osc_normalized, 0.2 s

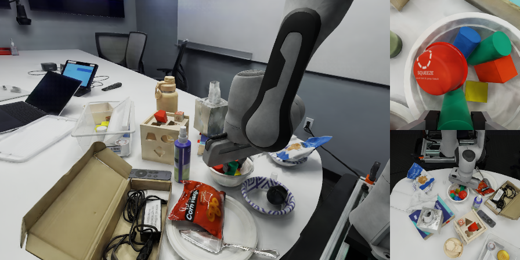R 366 100 82, 6 -5 -100, -31 -95 3, 29. Camera 81 568 459, 62 -64 -44, -70 -71 6

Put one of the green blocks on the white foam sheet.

[-0.001, 0.005, 0.196, 0.000, 0.000, 0.000, 0.43]
